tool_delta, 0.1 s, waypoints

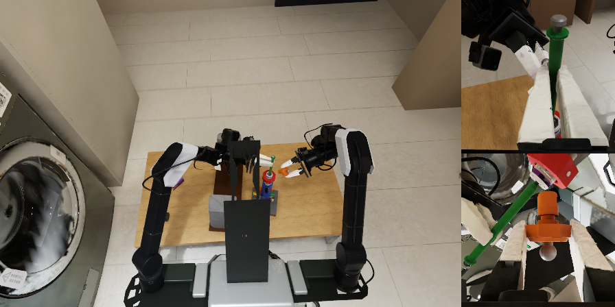R 189 873 502, -90 38 -23, 44 69 -58, 36. L 121 817 507, 97 1 -24, -24 1 -97, 9. Camera 1439, -2 83 56, 100 3 0

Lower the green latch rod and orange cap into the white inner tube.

R500500500500500500464 L498500500500501500491
